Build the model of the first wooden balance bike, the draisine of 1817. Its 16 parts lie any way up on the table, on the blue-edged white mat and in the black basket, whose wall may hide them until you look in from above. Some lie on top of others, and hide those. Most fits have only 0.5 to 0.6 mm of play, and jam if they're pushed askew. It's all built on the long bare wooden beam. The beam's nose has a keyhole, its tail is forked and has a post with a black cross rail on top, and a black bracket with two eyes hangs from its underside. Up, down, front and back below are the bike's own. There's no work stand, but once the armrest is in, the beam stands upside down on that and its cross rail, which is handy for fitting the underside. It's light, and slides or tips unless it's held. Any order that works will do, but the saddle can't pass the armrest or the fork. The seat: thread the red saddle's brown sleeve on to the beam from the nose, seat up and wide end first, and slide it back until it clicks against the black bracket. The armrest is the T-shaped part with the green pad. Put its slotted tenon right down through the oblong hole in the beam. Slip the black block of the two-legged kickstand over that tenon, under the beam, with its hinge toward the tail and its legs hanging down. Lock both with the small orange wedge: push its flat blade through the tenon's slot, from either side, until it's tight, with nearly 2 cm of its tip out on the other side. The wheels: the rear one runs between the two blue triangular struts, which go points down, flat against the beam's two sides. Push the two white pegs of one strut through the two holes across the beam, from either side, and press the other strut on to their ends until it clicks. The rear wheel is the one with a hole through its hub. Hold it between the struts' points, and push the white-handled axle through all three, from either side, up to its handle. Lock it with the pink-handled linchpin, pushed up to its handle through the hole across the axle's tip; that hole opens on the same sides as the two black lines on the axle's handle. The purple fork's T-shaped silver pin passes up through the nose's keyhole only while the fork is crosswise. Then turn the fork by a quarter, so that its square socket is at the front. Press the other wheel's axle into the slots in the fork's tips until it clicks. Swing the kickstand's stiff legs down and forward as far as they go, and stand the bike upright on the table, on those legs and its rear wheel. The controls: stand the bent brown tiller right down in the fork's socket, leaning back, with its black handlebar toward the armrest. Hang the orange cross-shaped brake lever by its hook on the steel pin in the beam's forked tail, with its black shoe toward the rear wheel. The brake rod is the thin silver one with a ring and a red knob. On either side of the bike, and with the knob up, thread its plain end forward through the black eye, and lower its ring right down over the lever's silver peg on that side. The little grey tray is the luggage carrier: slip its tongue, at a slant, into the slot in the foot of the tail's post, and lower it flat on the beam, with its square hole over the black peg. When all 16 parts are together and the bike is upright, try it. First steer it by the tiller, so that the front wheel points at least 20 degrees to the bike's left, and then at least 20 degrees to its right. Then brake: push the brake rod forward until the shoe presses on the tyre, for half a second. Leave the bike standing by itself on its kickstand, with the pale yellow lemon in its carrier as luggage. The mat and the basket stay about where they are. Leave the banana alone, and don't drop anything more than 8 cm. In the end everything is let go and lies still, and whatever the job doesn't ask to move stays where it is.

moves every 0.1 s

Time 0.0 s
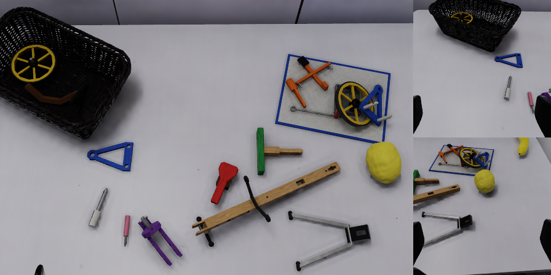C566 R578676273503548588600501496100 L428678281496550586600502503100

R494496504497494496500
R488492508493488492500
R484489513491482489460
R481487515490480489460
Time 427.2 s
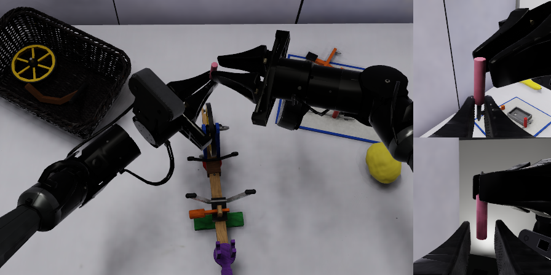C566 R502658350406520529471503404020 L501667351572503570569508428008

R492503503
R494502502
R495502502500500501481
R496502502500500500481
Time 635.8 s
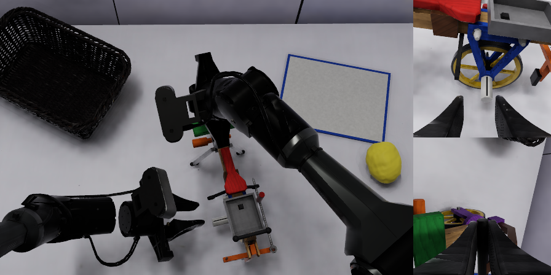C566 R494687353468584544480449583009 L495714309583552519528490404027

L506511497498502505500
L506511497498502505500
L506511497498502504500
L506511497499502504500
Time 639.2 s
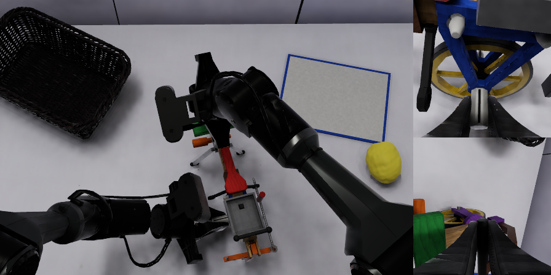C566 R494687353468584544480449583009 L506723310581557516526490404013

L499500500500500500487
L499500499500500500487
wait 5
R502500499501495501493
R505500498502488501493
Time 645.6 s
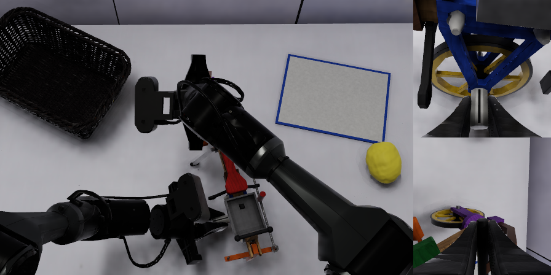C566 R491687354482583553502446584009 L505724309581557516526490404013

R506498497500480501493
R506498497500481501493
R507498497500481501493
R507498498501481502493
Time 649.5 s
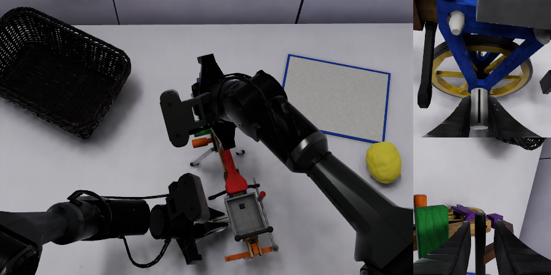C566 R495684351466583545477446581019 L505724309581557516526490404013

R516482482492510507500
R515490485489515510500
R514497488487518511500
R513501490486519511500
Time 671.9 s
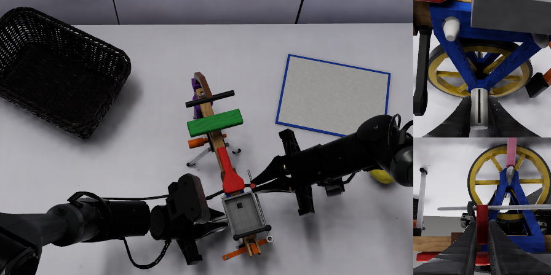C566 R519707321422561488516501401009 L505724309580557517527490404013

R504501491 L500500503
R504501492 L500500503
R504501492 L499500504
R504500492 L499500504
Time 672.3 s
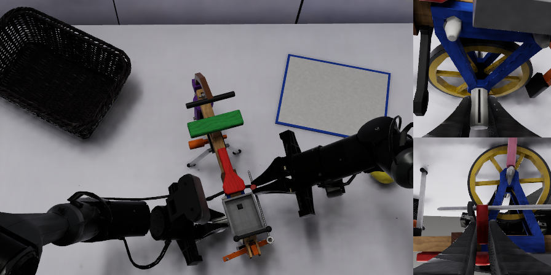C566 R519707320422561488516502401009 L506724309581557516526490404013

R504501492 L499500503
R503500494 L499500504
R502500495 L499500505
R502500496 L499500505
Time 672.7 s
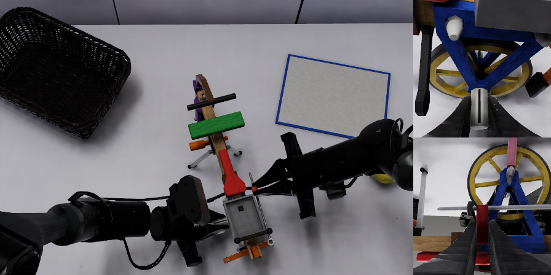C566 R520707320422561489516502401009 L506724308581556515525490404013

R502500496 L498500505
R501500497 L498500505
R501500497 L498500505
L498500504
L498500504
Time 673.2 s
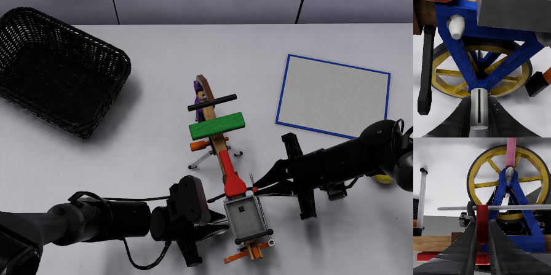C566 R520707319422561489516502401009 L506724308581556515525490404013

R500500499500500500514 L498500504
R500500499500500500514 L499500504
R500499499500500500510 L499500504
R497496500 L498500503
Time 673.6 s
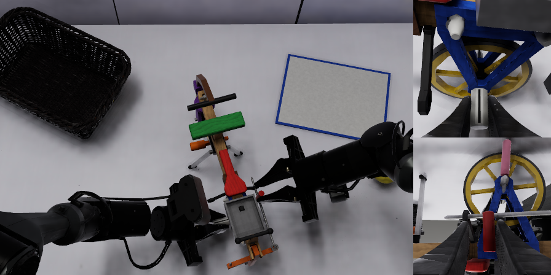C566 R521708319423563489515501401022 L506724309581556515525490404013

R497495500 L498500502
R497495500 L499500502
R497496500 L499500502
R497496500 L499500502
R497496500 L499500502
R497496500 L499500502
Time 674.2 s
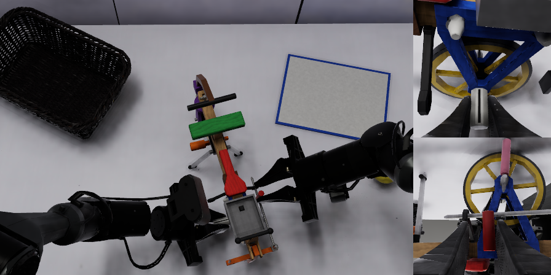C566 R521708319423562489515501401022 L506724309581557516525490404013

R498497500
R499498501
hold
hold
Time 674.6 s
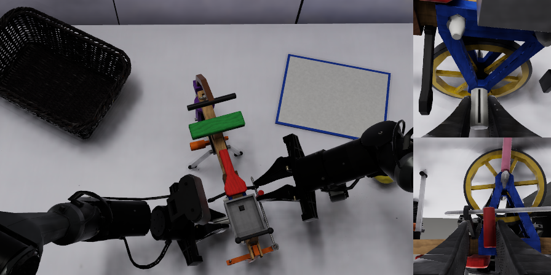C566 R521707319422562489515501401022 L506724309581557516526490404013

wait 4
L500500500500499500514
L500500500500499500511
L499500500500500500508
L500500498
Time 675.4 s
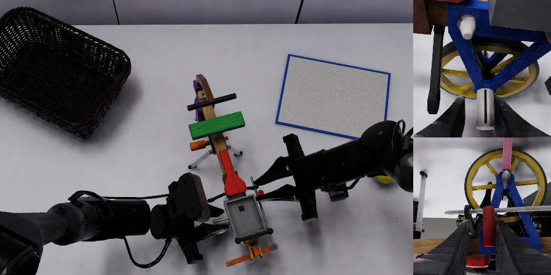C566 R521707319422562489515501401022 L505724310580557517527490404024

L501499497
L501499497
L501500497
L501499497
L501499498
L501499498
hold
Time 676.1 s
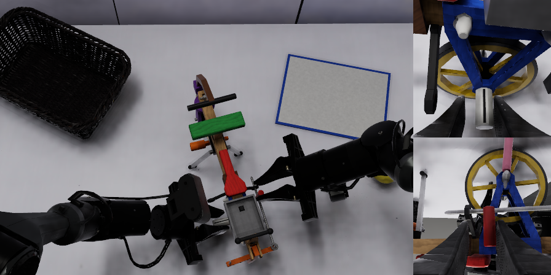C566 R521707319422562489515501401022 L506724309580557517527491404024

hold
hold
hold
hold
R509494500 L491495496
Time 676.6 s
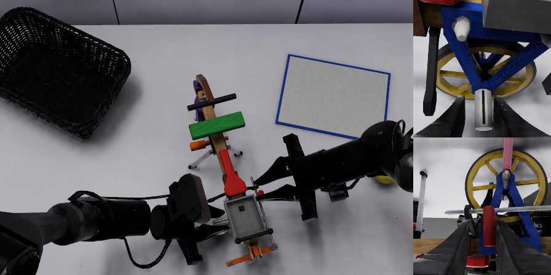C566 R521707319422562489515501401022 L506723309581557516526491404024

R517488499 L483489493
R526487501506496497500 L474485501503496502500
R533489504512492494500 L469485511506493504500
R531496506516490492500 L469491525509489507500
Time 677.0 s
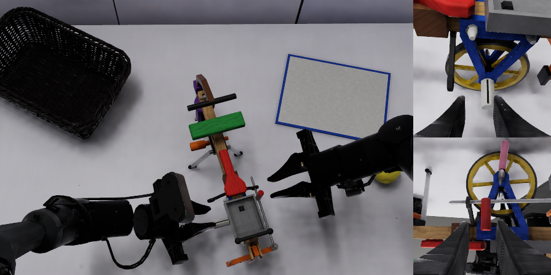C566 R527704320424564489519506402022 L498717311580556522530496405024

R527500506517488492500 L470499535511487510500
R519502504514490493500 L477504530509489509500
R518503505514490493500 L475505531509488510500
R519503506515490493500 L471504534509486510500
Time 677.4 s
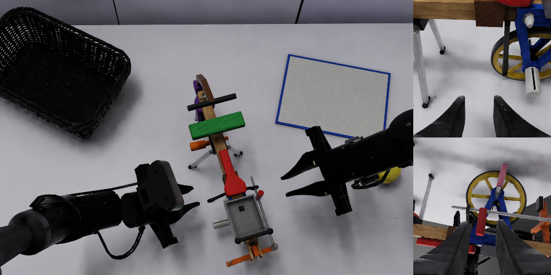C566 R533704320430570490531518407022 L491718320572559537539510409024

R518503507514491493500 L474503530508487509500
R519504508515491492540 L469504529507486511500
R520504510516490492540 L465504528506485512500
R519503510514492492540 L468504523505487511500
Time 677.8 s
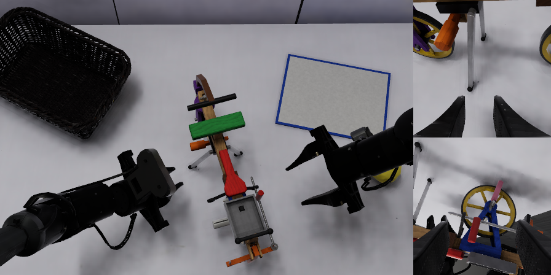C566 R537704321435576492543527414062 L483718329559562552549523416024

R520503511515491492528 L464505521503487512500
R521503511516490491516 L460506519502486514500
R520502510515491492505 L463506516501487512500
R521501511515490491500 L460507512499487513500
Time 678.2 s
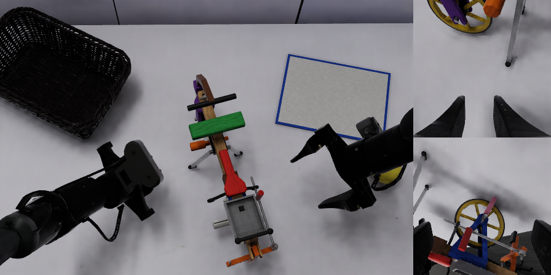C566 R542705323441581495554534423084 L472719335544566561555534424024

R522501512515490491500 L456508509498486514500
R521501511514491492500 L460507506497487512500
R522500512514490491500 L459509500494488513500
R523500512515489490500 L458511493491488512500
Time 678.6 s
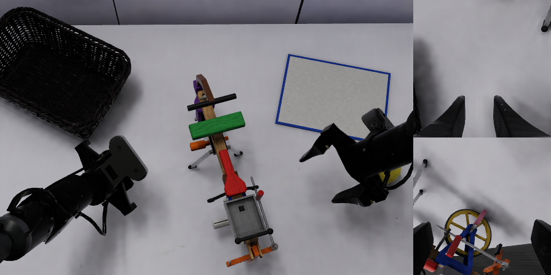C566 R547705325448585499564538434084 L460721337527572564559540430024

R521500512514490491500 L463510491491489511500
R523499512514489490500 L466511483488491510500
R525498513515488489500 L469512475484492508500
R522498512513490491500 L475511476485493506500
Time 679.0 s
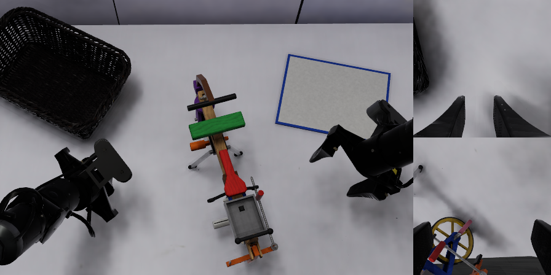C566 R553705326455589502575539447084 L449724332512581557561539431024

R524497513514489490500 L485510468482497502500
R526496514515488489500 L494509461480499498500
R522497513513490490500 L500506468483501497500
R524497513513489489500 L511501467484503493500
